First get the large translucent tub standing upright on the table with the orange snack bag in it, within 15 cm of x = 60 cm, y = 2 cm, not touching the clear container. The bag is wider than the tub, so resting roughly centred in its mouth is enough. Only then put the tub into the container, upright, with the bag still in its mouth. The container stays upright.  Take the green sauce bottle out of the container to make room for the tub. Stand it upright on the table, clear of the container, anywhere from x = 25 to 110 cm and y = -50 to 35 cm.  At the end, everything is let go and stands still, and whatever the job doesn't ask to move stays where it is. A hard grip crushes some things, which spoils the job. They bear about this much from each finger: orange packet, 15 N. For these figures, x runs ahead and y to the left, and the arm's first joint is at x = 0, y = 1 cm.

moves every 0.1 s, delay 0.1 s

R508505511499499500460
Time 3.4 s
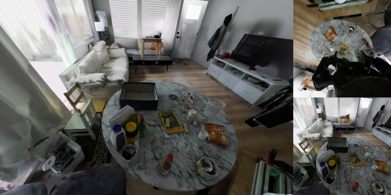C538 R585556297500596527419516444088e681504208

R516510523498499500460
R519511527498498500460
R524514535498497500462
R526515538498497500472
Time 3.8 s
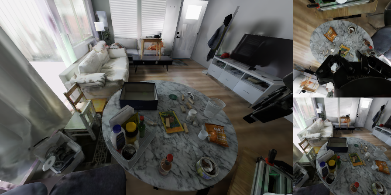C538 R588558302500597525419514443059e680503209

R528517541498497500482
R522514534498497500492
R522514534498497500500
R523514536499496500500
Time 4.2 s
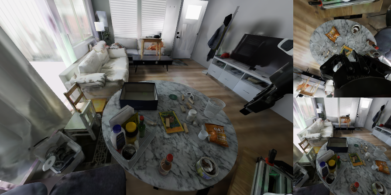C538 R595562311499598521420511442036e679501211

R527515540499496500500
R523513534499497500500
R523514534498497500500
R524514535498496500500
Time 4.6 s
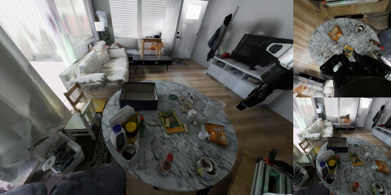C538 R601566321498598518421509440036e677499214

R527515540498496500500
R523512534499497500500
R523512536499497499500
R524511538499496499500
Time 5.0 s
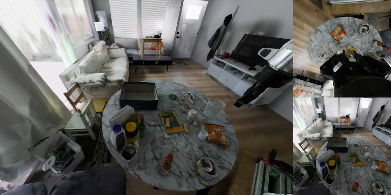C538 R608571330496599515422506438036e675495218

R526511542498496499500
R523509536498497499500
R524509538498497499500
R525510540498497499500
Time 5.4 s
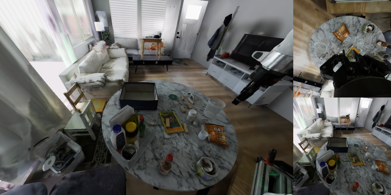C538 R614575338495599512423504436036e672492225

R528512544498496499500
R524510538499497499500
R525510539498497498500
R525511540498497498500
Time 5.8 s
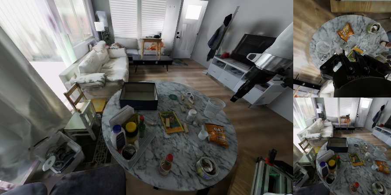C538 R621579348494599509424501435036e668488233

R528512544498496499500
R523510538498497499500
R522511539498497500500
R520511540497497500500
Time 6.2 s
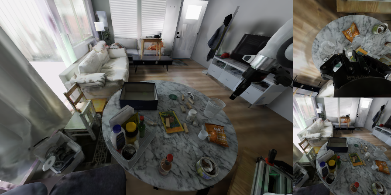C538 R629583357495600506425501433036e664486242

R522512543497496501500
R517510537498497501500
R518511539498497501500
R519512540498497501500
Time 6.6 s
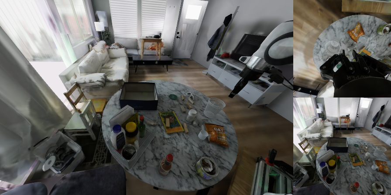C538 R635586367495600503427499432036e659484252

R521513544497496501500
R518510538498497501500
R519512540498497500500
R520514540498497500500
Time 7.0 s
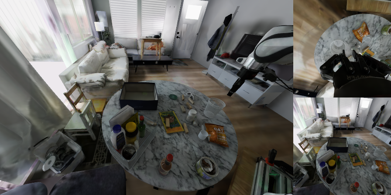C538 R641590376494600500428496431036e653485263

R522515543497497500500
R519513536497497500500
R521517536497497500500
R521519534496497500500
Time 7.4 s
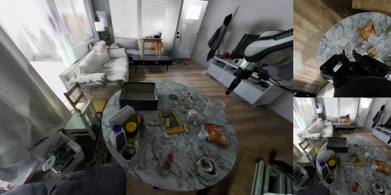C538 R647595386493600499429494430036e646487274

R521520533496497500500
R521519531496497500500
R516519525497497500500
R510517520497497501500
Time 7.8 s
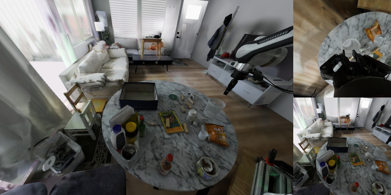C538 R652601394494600496430493429036e640492285

R506515515498498501500
R503512511
R502509509
R501506508
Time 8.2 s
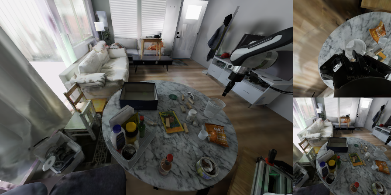C538 R655607397495600493431492428036e637495292

R501505508
R502505508
R502506508
R501504508
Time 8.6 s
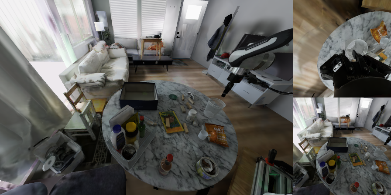C538 R655609398495600493431491428036e636497294

R500502508
R500499507
R499498507
R500498506
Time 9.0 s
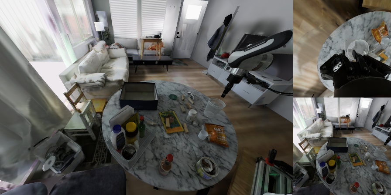C538 R656611398495600492431491428036e636497295

R500498505
R500499503
hold
hold
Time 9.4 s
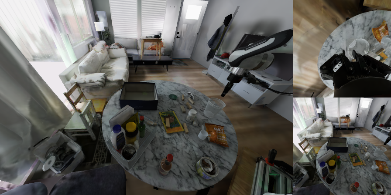C538 R656610399493600493431491428036e636498296

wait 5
R497509499
R494517499
R492522497
R493520496
R496518495
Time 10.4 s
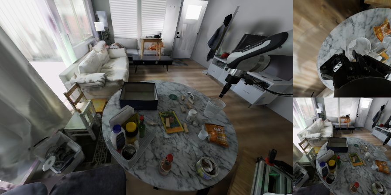C538 R654614400493600494432491428036e636499297

R498515494
R499513494
R499512494
R499512494
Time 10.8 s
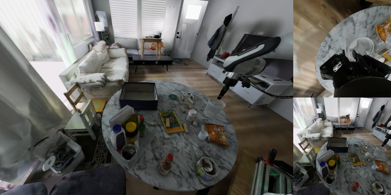C538 R653618400494600493431491428036e634500299

R498511494
R498511494
R499509494
R499507495
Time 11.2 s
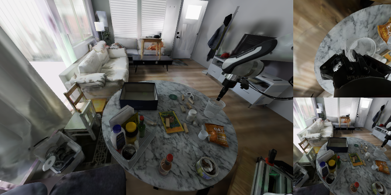C538 R653621400494600493431491428036e634501300

R500504495
R499502495
R499501495
R499501495
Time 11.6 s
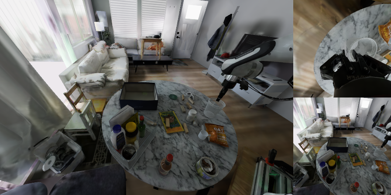C538 R653622400494600493431491428036e634501300

R499501495
R499500495
R499498496
R499497497
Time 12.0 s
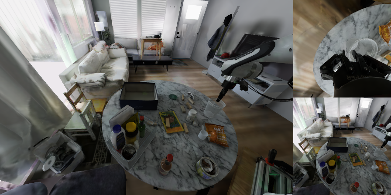C538 R653623399494600493431491428036e634501300

R498496498
R499496499
R499497499
hold
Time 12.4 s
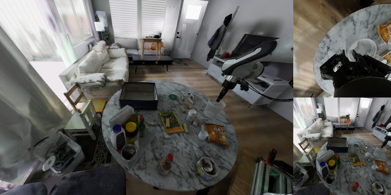C538 R653623399493600494431491428036e634501299

hold
hold
hold
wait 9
R501501501499499500464
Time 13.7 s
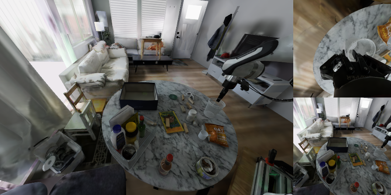C538 R652622398493600494431491428036e634500299

R501501501499499500464
R501501501499499500468
R501501501499499499479
R501500501499500499489
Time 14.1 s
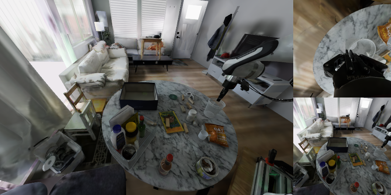C538 R653622398493600494432490428012e635500299

hold
hold
hold
hold
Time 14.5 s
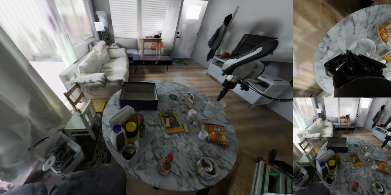C538 R652622398493600493432490427005e635500299

hold
hold
hold
R501483499
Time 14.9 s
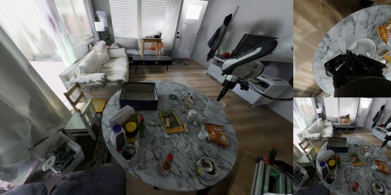C538 R652622398493600493432490427005e634501299

R501465499
R499442499
R495423499
R483414492502500503496
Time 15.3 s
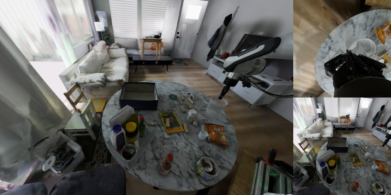C538 R654618399496600491432491427005e635500299

R472413485502500503496
R460434477502497503496
R453455473501494503496
R449473470501492503496
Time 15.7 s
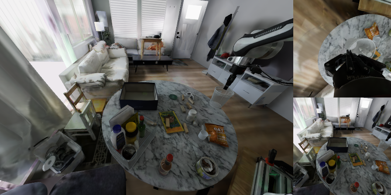C538 R649593398496600492434491426005e639493288

R459488473500493502496
R459496471500493502496
R458498470500493502496
R454499467501493503496
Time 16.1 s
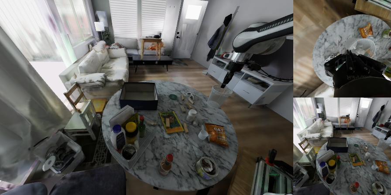C538 R638589393497600491440491421005e640490282

R460498472502495503496
R459497471502494503496
R458497471503494503496
R454498470503493503496
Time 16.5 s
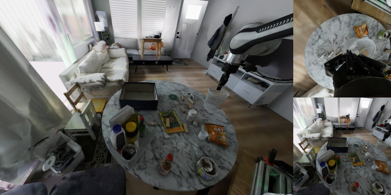C538 R628589386498599489445490417005e640489278

R460498474503494503496
R459499474503494503496
R459499473503494503496
R455499471503493503496
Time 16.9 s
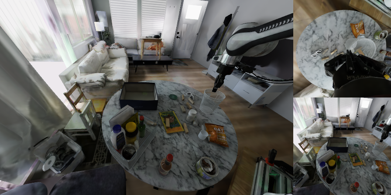C538 R617589380498599489451489413005e640487275

R462499475503495503496
R461499474503494503496
R460499473503494504496
R456499471503493504496
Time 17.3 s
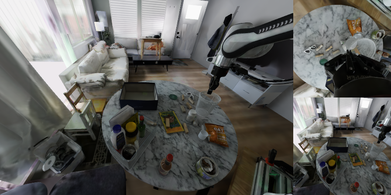C538 R606590374499599489457489410005e640487272

R463498475503495503496
R462498474503494503496
R461499473503494503496
R457499471503493503496
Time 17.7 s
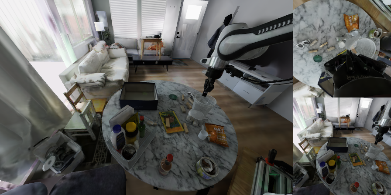C538 R595591369499599489464489407005e639486270

R464499475503495503496
R463499474502494503496
R462499473502494503496
R458499471502493503496
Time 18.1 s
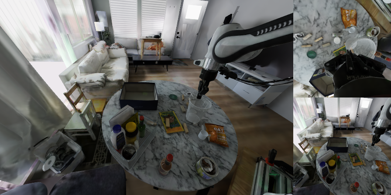C538 R585591363500599489470489405005e638486269

R464499475502495503496
R462499475502495503496
R461500475502494503496
R457500473502494503496
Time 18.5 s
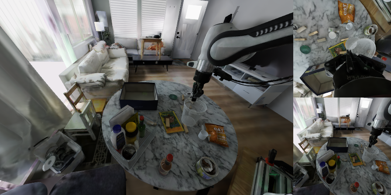C538 R574591356501599489477489403005e636486268

R463501477502495503496
R461503478502495503496
R459505478501494503496
R455506477501493503496
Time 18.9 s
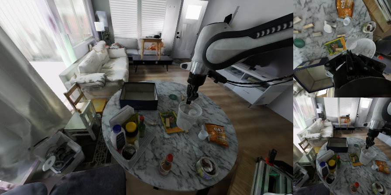C538 R564592350501599490484490402005e634486267

R461505481501495503496
R462512483501495503496
R463520484500496503496
R461528483500495503496
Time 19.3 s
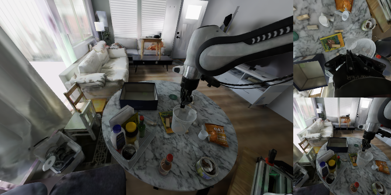C538 R555594344502600490491491401005e631487268

R467524486500497504496
R473530489500498504496
R480534492499500504496
R485536494499501504496
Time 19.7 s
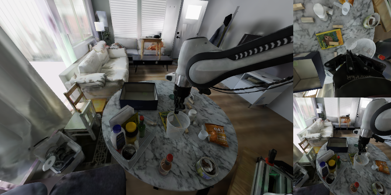C538 R549603341503600491495491400005e626489270

R487535493499501504496
R490531492499501504496
R491525492500501504496
R492519492500500505496
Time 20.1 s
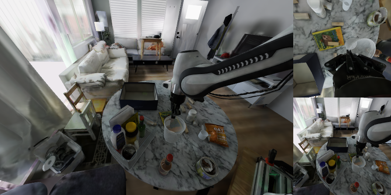C538 R547613341504599491495491401005e621491274

R493514492500500505496
R493511491500500505496
R494509491499500505496
R494509492499500504496
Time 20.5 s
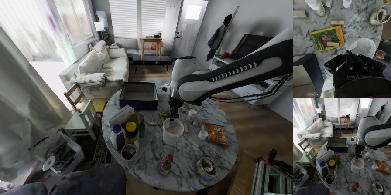C538 R546618341503600491494491401005e619493275

R494509492499500504496
R494509493500500504496
R494506493500500505496
R494503493500500505496
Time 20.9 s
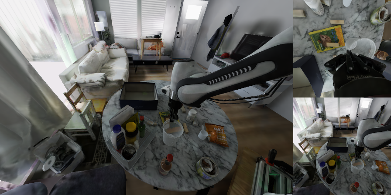C538 R546621341504600491494491401005e617493276

R494501492500500505496
R495501492500499505496
R495501492500499504496
R495501492499499504496
R497501492499500504496
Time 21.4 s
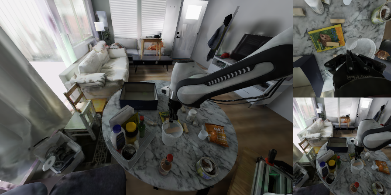C538 R545622341502600491494491401005e617494276

R499500493
R501500494
R501499495
R501499496
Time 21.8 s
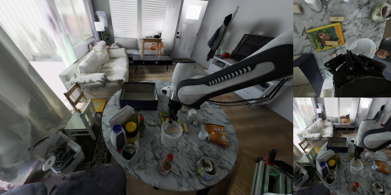C538 R545622340499600490494490401005e618493276

R501499497
hold
hold
hold
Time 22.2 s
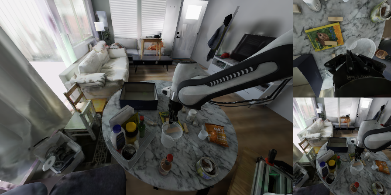C538 R545622339499599490494490401005e618493275

hold
hold
R500499501500500500540
R500499501500500500540
R500499501500500500540
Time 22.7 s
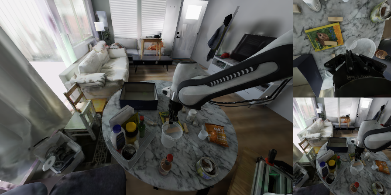C538 R545622339499599490494490401012e618493275

R500498501501500500540
R500498502501500500540
R500498502501500500540
R500499502500500500540
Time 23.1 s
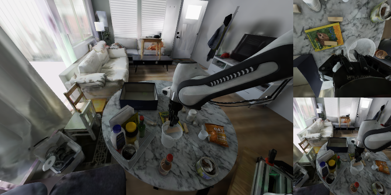C538 R545622339499599490494490401050e618493275

R500500501500500499533
R500500501500500499524
R500500501500500499515
R500500501500500499505
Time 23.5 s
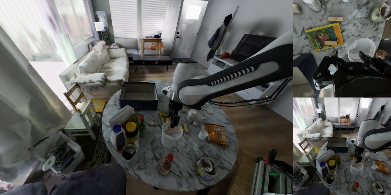C538 R545622339499599490494490401086e618493275

hold
hold
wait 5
R501483502
R501466504
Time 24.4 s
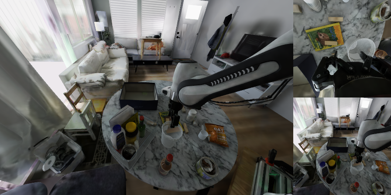C538 R545622339499600490495490401089e618493275

R512458504501495501500
R524457502502490502500
R538470497503483503500
R549485493503478503500
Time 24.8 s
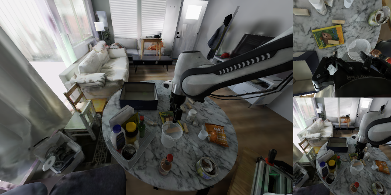C538 R547611342500600491500491400089e623491273

R544497491502482503500
R546503490502481503500
R545504491504479505500
R537503493504482505500
